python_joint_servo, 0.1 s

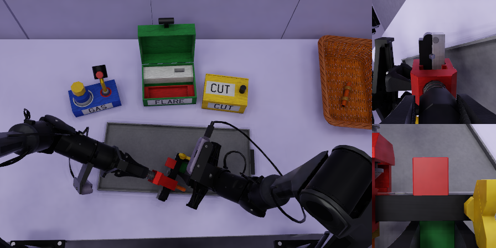R joints 47 106 -20 -9 -44 -19, 220 -31 49, 42 67 -62, 90 -39 19, 26. L joints -13 105 -39 -68 61 -112, 197 75 99, -21 -83 -52, 38 42 -82, 33. Camera -4 -6 855, 39 -4 -92, -1 -100 4
right.servo_j([0.816, 1.856, -0.350, -0.152, -0.769, -0.330])
right.gripper.move(0.026)
left.servo_j([-0.234, 1.828, -0.673, -1.191, 1.057, -1.959])
left.gripper.move(0.033)

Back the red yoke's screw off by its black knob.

right.servo_j([0.816, 1.854, -0.349, -0.146, -0.767, -0.339])
right.gripper.move(0.001)
left.servo_j([-0.234, 1.826, -0.675, -1.190, 1.058, -1.964])
left.gripper.move(0.057)
